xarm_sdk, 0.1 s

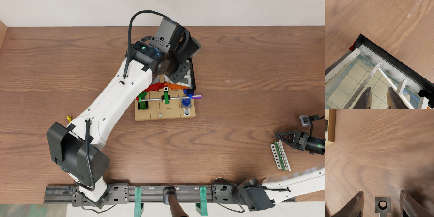R 212 -434 28, 40 75 -53, 8 -60 -80, 35. L 407 -33 218, 38 -44 -81, -76 -65 0, 17. Camera 62 32 784, 33 -1 -94, 0 -100 0
right.set_servo_cartesian([211.7, -433.6, 27.7, -123.6, -17.2, -16.8])
right.set_gripper_position(321)
left.set_servo_cartesian([407.2, -33.4, 217.6, -179.8, -35.5, -49.9])
left.set_gripper_position(154)

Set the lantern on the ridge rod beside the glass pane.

right.set_servo_cartesian([211.6, -435.9, 26.8, -124.2, -17.3, -16.0])
right.set_gripper_position(313)
left.set_servo_cartesian([407.2, -33.3, 217.8, -179.9, -35.4, -49.9])
left.set_gripper_position(143)
